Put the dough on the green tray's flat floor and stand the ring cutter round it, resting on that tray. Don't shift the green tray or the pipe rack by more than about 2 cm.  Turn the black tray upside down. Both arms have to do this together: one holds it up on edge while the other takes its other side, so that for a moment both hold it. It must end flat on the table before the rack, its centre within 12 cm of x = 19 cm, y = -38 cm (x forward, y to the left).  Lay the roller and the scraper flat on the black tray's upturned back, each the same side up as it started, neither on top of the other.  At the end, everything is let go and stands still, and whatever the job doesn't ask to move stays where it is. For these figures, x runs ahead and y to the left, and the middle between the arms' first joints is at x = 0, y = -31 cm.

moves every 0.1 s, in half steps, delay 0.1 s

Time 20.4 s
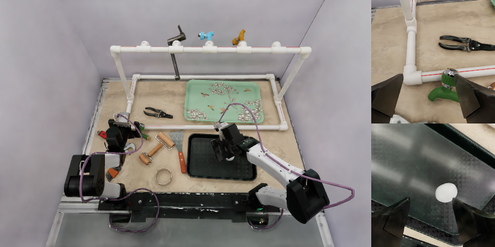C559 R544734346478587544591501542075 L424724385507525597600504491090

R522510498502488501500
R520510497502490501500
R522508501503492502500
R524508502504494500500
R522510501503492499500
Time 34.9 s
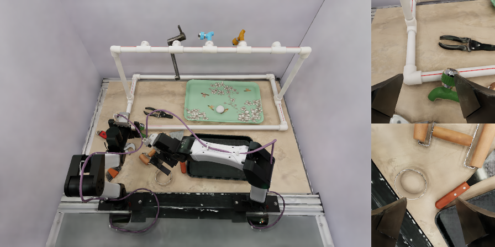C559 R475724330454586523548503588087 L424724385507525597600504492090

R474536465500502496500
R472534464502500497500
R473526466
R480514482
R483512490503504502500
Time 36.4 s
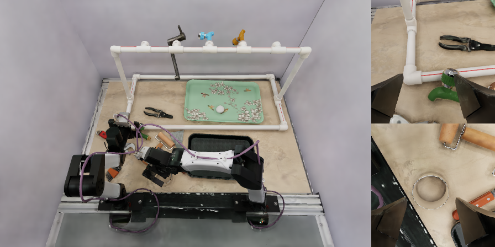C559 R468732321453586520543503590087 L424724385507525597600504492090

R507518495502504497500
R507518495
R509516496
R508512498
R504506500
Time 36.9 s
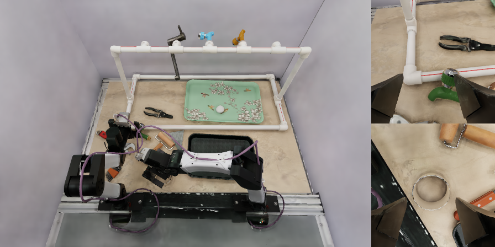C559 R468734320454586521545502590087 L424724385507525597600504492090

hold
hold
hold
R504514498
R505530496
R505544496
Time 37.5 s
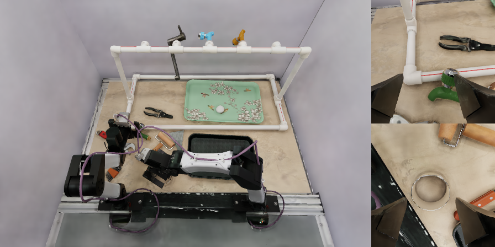C559 R469736320455587522545501589087 L424724385507525597600504492090

R500546496
R494544499
R491542500
R488536500
R486532501
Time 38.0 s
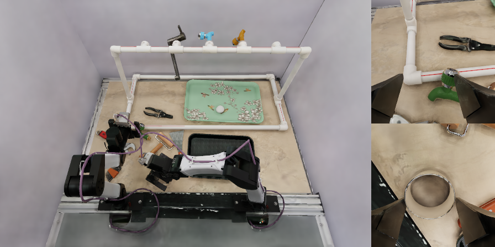C559 R470745319456588521545501589087 L424724385507525597600504492090

R486518501501500505479
R487506502501500505479
R491500500501500503485
R496502500499500502488
R496502500500500500488
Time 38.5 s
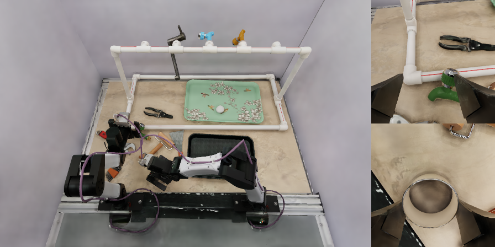C559 R469748320455587522545501589080 L424724385507525597600504492090

R496502500500500500488
R498502499
hold
R497476501500504500490
R497450501500508500490
R503404506500514500490
R509362517500520500490
R530368540501522503490
R553386560502522504490
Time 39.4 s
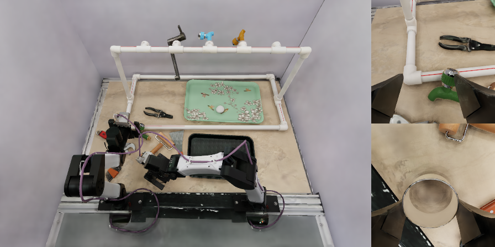C559 R468742320458588523550501587080 L424724385507525597600504492090

R574414577502522504490
R567442568502518501490
R570462563501514498490
R571472557500510496490
R575470563501510498490
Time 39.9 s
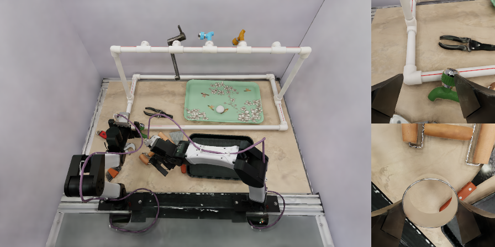C559 R476733332460587529561502579080 L424724385507525597600504492090

R562464556502506501490
R563460559502506504490
R560460557502504504490
R566462563502504504490
R556464555
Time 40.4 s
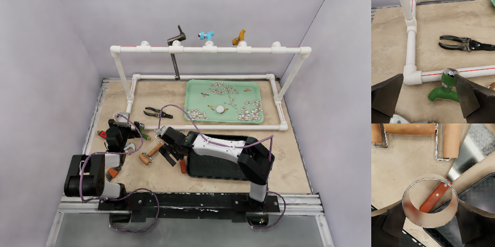C559 R486733344464588532568501573080 L424724385507525597600504492090

R558464556502502504490
R556462555504502505490
R561462562504502505490
R554462554504502505490
R556462555504502505490
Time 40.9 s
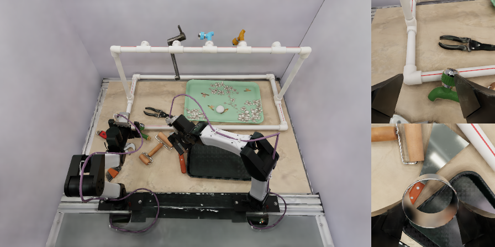C559 R496733357468588535574501567080 L424724385507525597600504492090

R553460556504502505490
R557460562504502505490
R549460555506502506490
R547460559506502506490
R543460561506502506490
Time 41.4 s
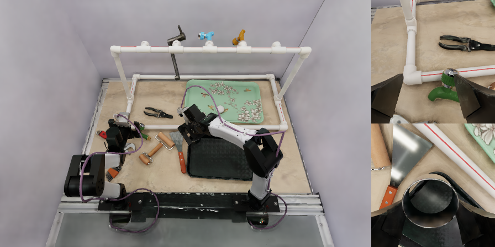C559 R507733368471588537579500561080 L424724385507525597600504492090

R548460573506502506490
R543464566504502505490
R548474562501502503490
R548480557499502502490
R553478565499502502490
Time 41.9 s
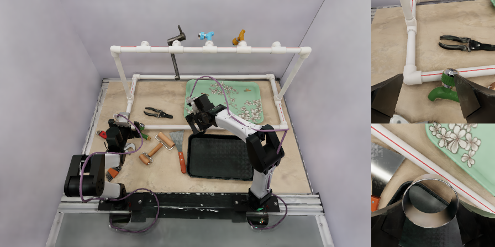C559 R516731380472587541583501555080 L424724385507525597600504492090

R547476554
R549476555500502500490
R547476554500502500490
R553476565499502502490
R550478554499502502490
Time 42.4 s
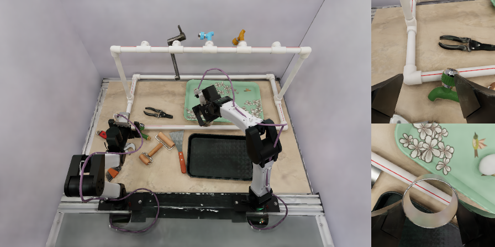C559 R524731392475587543587501549080 L424724385507525597600504492090

R553478553499502502490
R553476553500502500490
R554474563501504503490
R546474552
R552480550499504502490
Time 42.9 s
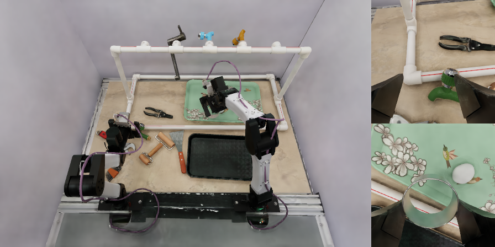C559 R534731405478586545591501543080 L424724385507525597600504492090

R552482550497504501490
R554482558499504502490
R550496549
R546510533497500501490
R529522514
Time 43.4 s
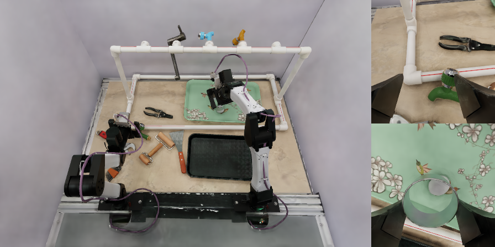C559 R543733417481586547593501535080 L424724385507525597600504492090

R512526507499494502490
R504510505503492502490
R501510505505494503490
R502514504505494503490
R504516505505494503490
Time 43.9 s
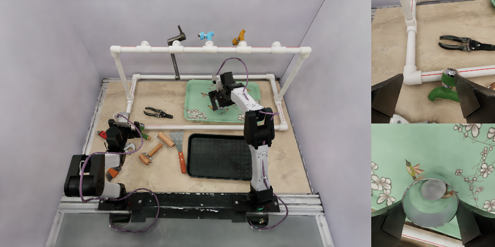C559 R545740418483588545594501535080 L424724385507525597600504492090

R504512505503494502490
R502508504503494502490
R504504505503494502490
R503506502503494502490
R503508502503494502490
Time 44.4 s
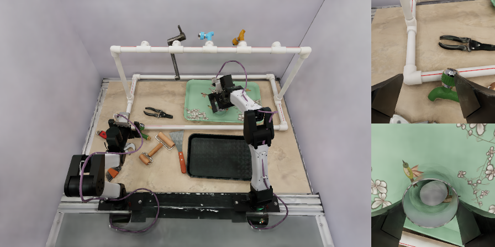C559 R545744418482587545594501535080 L424724385507525597600504492090

R503510502503494502490
R503506502502494504490
R503498502502494504490
R502492504503494502490
R503488502503494502490
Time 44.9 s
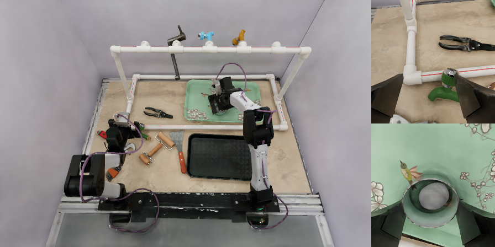C559 R545747418482587546594501535080 L424724385507525597600504492090

R504490500502494501490
R504490500501494503490
R504488500501494503490
R504490500
R506490501
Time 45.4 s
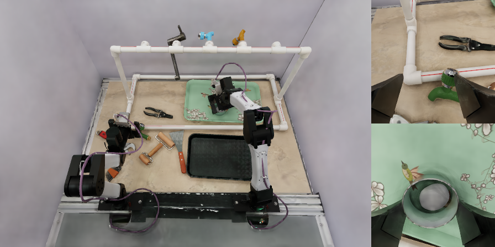C559 R545747418481587546593502537080 L424724385507525597600504492090

R503490499
R501490498
R498490499
R499490497
R499490497
R499492497
R499492497
R499492497
R500492500
R500492500
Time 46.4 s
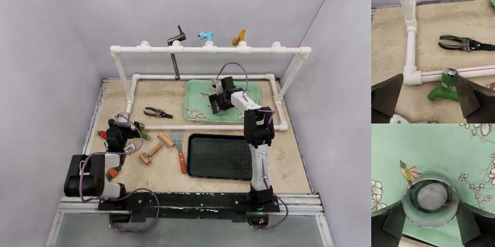C559 R546747418480587545593502538080 L424724385507525597600504492090

R500492500
R499492502
R499492502
R499494502
hold
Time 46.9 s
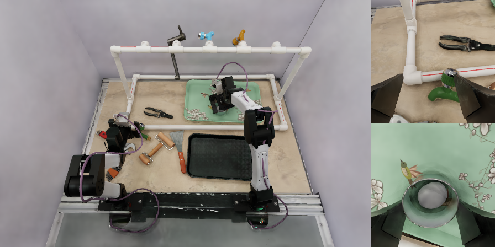C559 R546746418480587545593502538080 L424724385507525597600504492090

hold
hold
hold
R500498500500500500514
R500494500500500500512
R500486500500500500511
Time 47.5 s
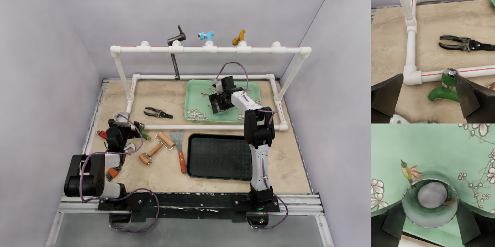C559 R546746418480587546593502538085 L424724385507525597600504492090

R500480500
R499448502
R500416504
R512388486495504501494
R526376462488508505494
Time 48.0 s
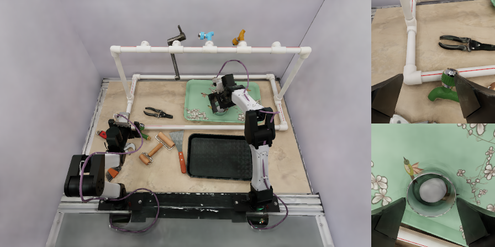C559 R546740418480587544593502538090 L424724385507525597600504492090

R543406432477510508487
R556444414469512510491
R557478408464514511493
R553506403462514510490
R547520398459514511491
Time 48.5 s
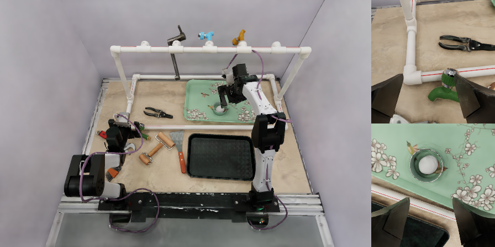C559 R554722409479589539594508532075 L424724385507525597600504492090

R544524398461512512494
R544518403463512513491
R546514407465512512491
R544512406465512512494
R543512405467510513491
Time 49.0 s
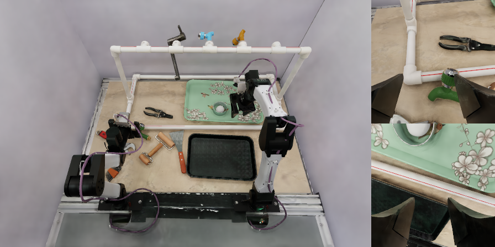C559 R564724392476594523596519521059 L424724385507525597600504492090

R544512403464510514491
R544512403464508514493
R544514403464506514491
R541516399464506514491
R539514400464504514494
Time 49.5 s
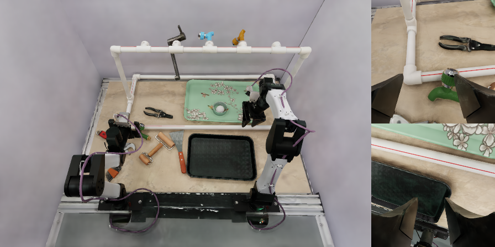C559 R575724376472596510596527509045 L424724385507525597600504492090

R533526410466504515500
R524536426469504514500
R515542437471504515500
R509540448473502515500
R507538456476502514500
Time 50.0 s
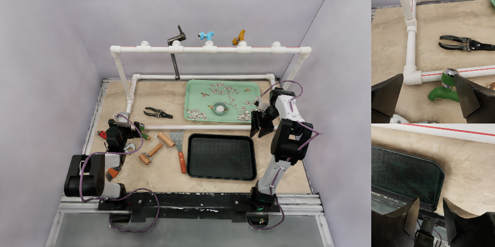C559 R582728364468595499595532500042 L424724385507525597600504492090

R502532464477500512500
R498534467477500512500
R495536472478500510500
R494542469477500512500
R497544469475502511500
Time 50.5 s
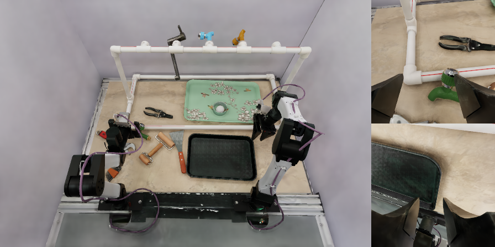C559 R584730361467594497594533497042 L424724385507525597600504492090

R498546471477502512500
R499544474478502510500
R497540477480500511500
R496534482482500511500
R495530485485500510500
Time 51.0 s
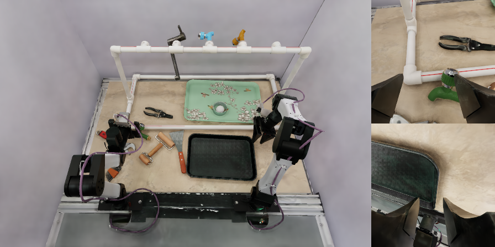C559 R584733359465593492594534494042 L424724385507525597600504492090

R495528485485500510500
R495526485485500510500
R495526485485500510500
R495524485486500508500
R495514488490500506500
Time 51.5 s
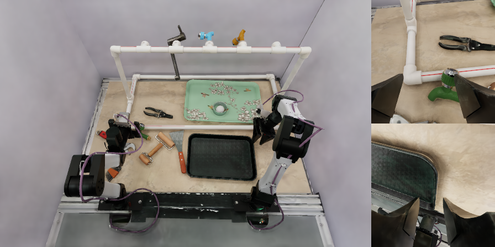C559 R584735358463592490593536493042 L424724385507525597600504492090

R494502490494500503500
R497496494
R497496494
R499496495
R499498497
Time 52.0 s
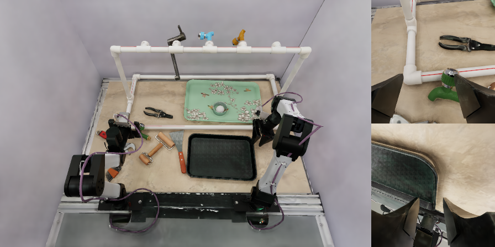C559 R584737357461591487592538492042 L424724385507525597600504492090

hold
hold
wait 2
R497516494501500498494
R493530489501500498494
R492536486
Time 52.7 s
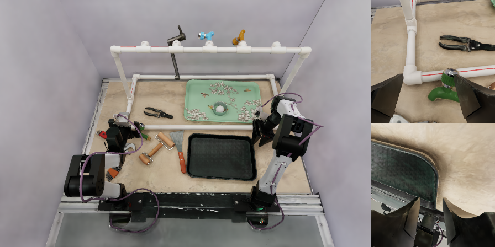C559 R583737356461591485592538491038 L424724385507525597600504492090

R494536499505500499489
R498532512509500496489
R497530517511500497492
R497528514509500496500
R497526514506500497500
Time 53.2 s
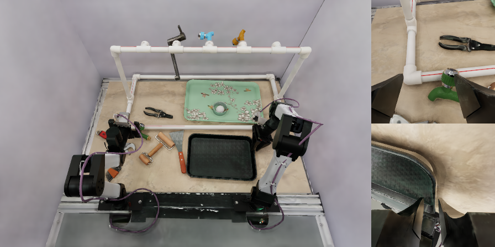C559 R582742353460590484592539491025 L424724385507525597600504492090

R495526513506500497495
R495528513505500499495
R494528510
R494522510
R494516510
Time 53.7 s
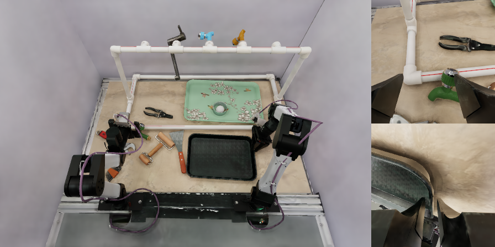C559 R582746353460591485592539491021 L424724385507525597600504492090

R494510510
R494508510
R494508510
R494508510
R495506509
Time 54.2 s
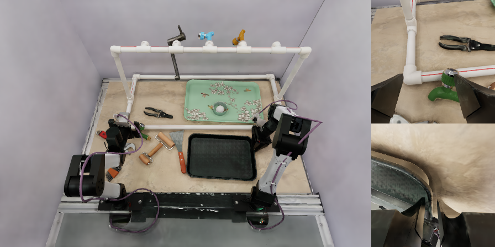C559 R582747353461591485592538492021 L424724385507525597600504492090

R497504505
R498502503
hold
hold
hold
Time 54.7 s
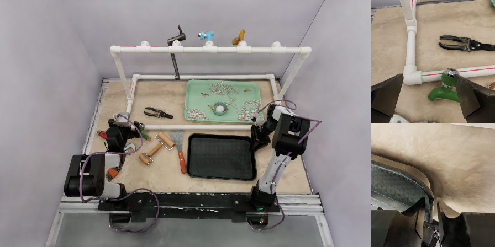C559 R582747354461591487592538493021 L424724385507525597600504492090

hold
R499504497500500500480
R498506496500500500480
R499506497500500500489
R501504498499500497494
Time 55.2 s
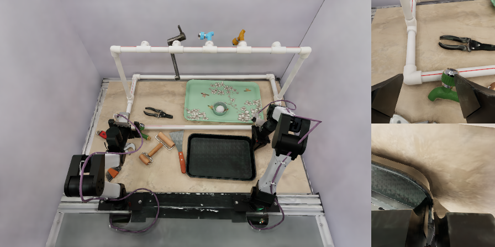C559 R581748354460591487592539492007 L424724385507525597600504492090

R503504499499500497494
R503504499499500497494
R502480504503500502494
R501458510508498507494
R502428517514498512494
R500400525520496518494
R501396526520496518494
R498384529530496520494
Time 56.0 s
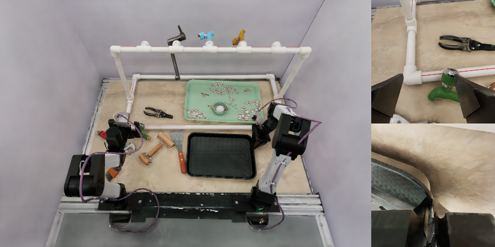C559 R581744356458590489591541494007 L424724385507525597600504492090

R491376527537496519494
R484370532546492517494
R481364542557492514494
R480366551562492512494 L518482492495512504500
R479370553565490512494 L538464482493524508500
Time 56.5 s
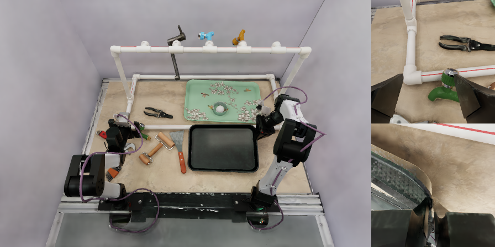C559 R582730363456590506590544505008 L424725385507525597600503492090

R482376556567490511494 L559440474490536513495
R483380559570490510494 L579420471491548516495
R485390551570490510494 L586432466483552518494
R485400542570490510494 L584456458475552520500
R488420530561490510494 L565488459472542516500
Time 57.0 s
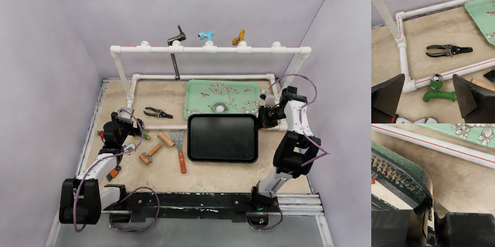C559 R580716370455584531589540522008 L434709382524525594596511473085

R489428524559490510494 L564492456472542516500
R490428526560490509494 L563482453474544517500
R490430526555490508494 L559474460480540514500
R491424525561490507494 L562456459483542513494
R491422525567490508494 L565454454482544515494
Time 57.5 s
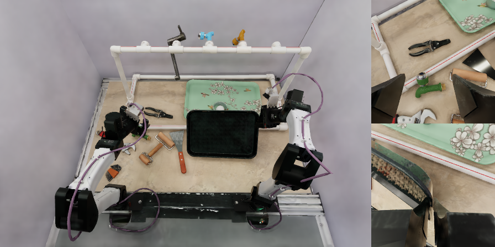C559 R579711371453574548588535532008 L445703378541538583586515450083

R491428520561490507494 L559464457483538513500
R493428521563488506494 L561460457483542513500
R493426524568488506494 L562472452479542516500
R494432519562488505494 L554480457478538515500
R496432516566488505494 L561472457480542514495
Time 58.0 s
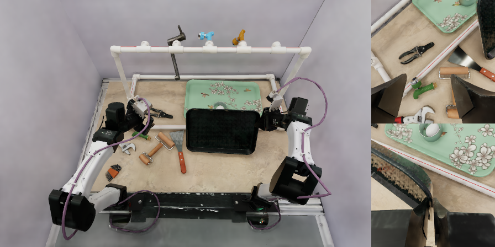C559 R579708371451561562587528540008 L455692373555546570572518432078

R496428516571486504494 L563474453478544515495
R496432516565486503494 L554482457480538514500
R496432511568486502494 L564482456480542514500
R496428511573486500494 L570488454479544516500
R497432510564488502494 L558492462481538512500
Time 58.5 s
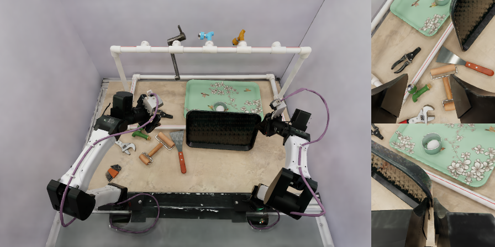C559 R579708370449544574586519547008 L466684370564555554554518418074

R498430503564488502494 L566496464480540514494
R499424506566486501494 L565504463479540516494
R497434501560488500494 L563502467481538512500
R497434501549488498494 L559508469482536511500
R497434505541488493494 L546514468483530509500
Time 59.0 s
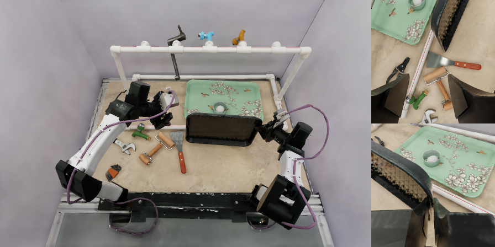C559 R579708369447522582585510552008 L479682368568564535533515407068

R500438504535490495494 L546508471486528508500
R501446503531492494494 L545506473487526506500
R500452500525494496494 L535506474488524505500
R502452501522494494494 L526504475489518503500
R502454501519496495494 L521504475489516503500
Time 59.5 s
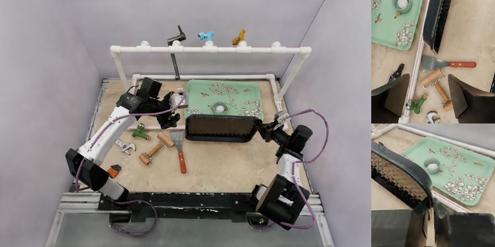C559 R578705370445514582584504555008 L487683367568569524521513403068

R503456499516496496494 L523502476489516503500
R502462501515498495494 L526502478490518501500
R502472501511498497494 L525504480490518501500
R502484504506500497494 L525506477489516503500
R503494502 L517502478490514501500
